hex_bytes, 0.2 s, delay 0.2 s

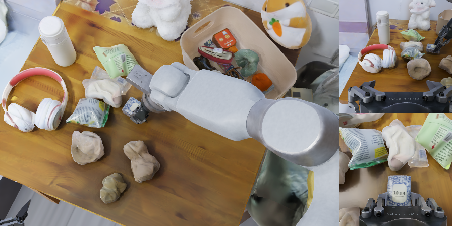R -86 1120 424, -31 93 18, 52 1 85, 47. L -355 968 173, 24 58 78, 96 0 -29, 102. Camera 1156, 0 94 35, 100 0 0

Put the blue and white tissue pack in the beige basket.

7408F16238207B480AF70800800800800800800000
